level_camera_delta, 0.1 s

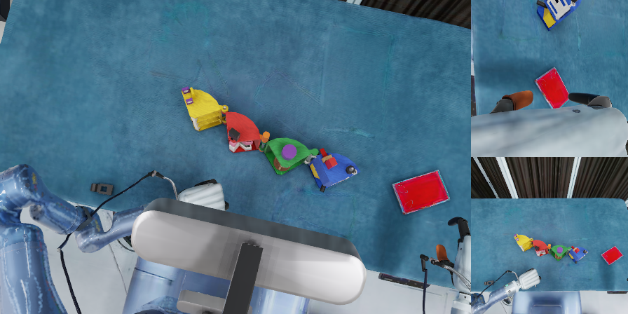R 436 895 0, -17 85 50, 24 -46 86, 46, tips 2 97 118, -9 135 136, -13 79 74, -29 85 66, -47 88 59. L -70 1055 83, -2 100 7, 99 1 11, 32, tips -1 100 116, 15 130 135, 23 76 92, 36 81 76, 55 87 71. Camera 1103, 0 98 18, 100 0 0

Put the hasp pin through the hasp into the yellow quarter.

R499501499500500500508t500500500i500500500l500500500 L500502500500500500497t500500500i500500500m500500500
